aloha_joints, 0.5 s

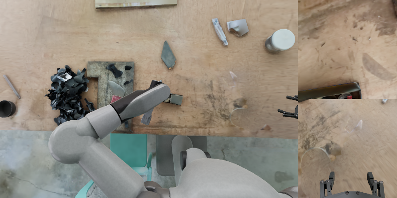R joints -49 57 51 -103 27 17 74, 299 -402 134, 39 58 -72, 82 -57 -3, 69. L joints -94 48 120 -103 38 -45 -49, 358 209 28, 0 0 -100, 35 94 0, 7. Camera 301 192 855, 4 8 -100, -1 -100 -8
[-1.642, 0.838, 2.087, -1.800, 0.670, -0.786, -0.850, 0.11, -0.864, 0.998, 0.886, -1.802, 0.463, 0.305, 1.291, 1.00]

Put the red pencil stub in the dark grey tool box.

[-1.637, 0.838, 2.087, -1.799, 0.679, -0.786, -0.843, 0.32, -0.864, 0.998, 0.886, -1.802, 0.463, 0.305, 1.291, 1.00]
